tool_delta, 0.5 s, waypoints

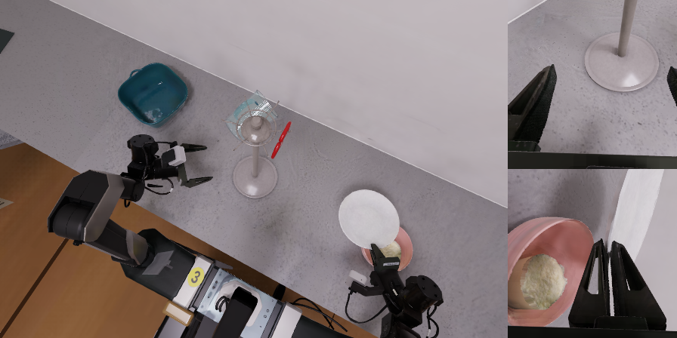R 328 849 39, -8 55 83, 0 -83 55, 4. L -145 830 281, 91 33 23, 24 1 -97, 88. Camera 990, 0 95 30, 100 0 0

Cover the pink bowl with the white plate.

R449463458500498501496 L500500500500500500501
